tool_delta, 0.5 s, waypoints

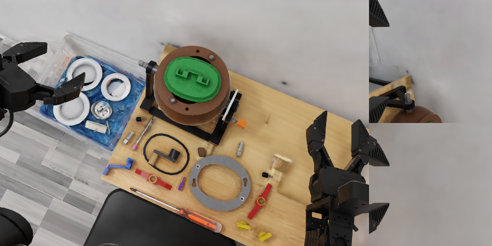R 319 645 155, 26 24 94, 96 1 -27, 63. L -253 666 300, 51 57 65, 79 -1 -62, 108. Camera 884, 0 97 23, 100 0 0

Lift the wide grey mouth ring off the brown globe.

R500500500500500500476
